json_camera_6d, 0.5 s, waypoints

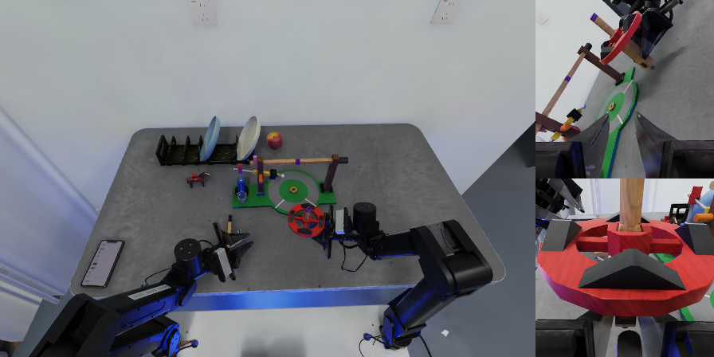R 117 160 828, -95 0 31, 20 -76 62, 20. L -58 178 766, 81 -32 50, 24 95 21, 25. Camera 832, 1 -63 -78
{"right": {"position": [0.117, 0.160, 0.828], "rotation": [-0.230, -0.651, -0.723, 0.203, -0.759, 0.619], "gripper": 0.020}, "left": {"position": [-0.058, 0.178, 0.766], "rotation": [0.540, 0.046, -0.840, 0.245, 0.947, 0.209], "gripper": 0.025}}

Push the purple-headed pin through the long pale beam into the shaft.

{"right": {"position": [0.117, 0.160, 0.828], "rotation": [-0.231, -0.652, -0.722, 0.202, -0.758, 0.620], "gripper": 0.000}, "left": {"position": [-0.114, 0.204, 0.768], "rotation": [0.648, -0.492, -0.582, 0.537, 0.836, -0.109], "gripper": 0.026}}
